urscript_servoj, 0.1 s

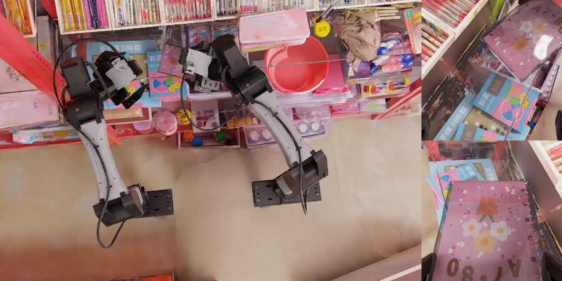R joints 28 89 91 -46 -23 -39, 341 26 287, 40 65 -64, 91 -32 25, 81. L joints 13 80 89 -66 47 62, 329 181 317, 54 -62 -57, -83 -53 -20, 98. Camera -99 16 1636, 17 -2 -99, -9 -100 0
servoj([0.4842, 1.5488, 1.5801, -0.8018, -0.3982, -0.6816]) # right
rq_move(44) # right
servoj([0.2236, 1.3924, 1.5579, -1.1479, 0.8121, 1.0775]) # left
rq_move(0) # left

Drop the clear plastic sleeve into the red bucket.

servoj([0.4044, 1.6648, 1.7312, -0.9164, -0.6664, -1.0538]) # right
rq_move(84) # right
servoj([0.1909, 1.4901, 1.6461, -1.1928, 0.9927, 1.3320]) # left
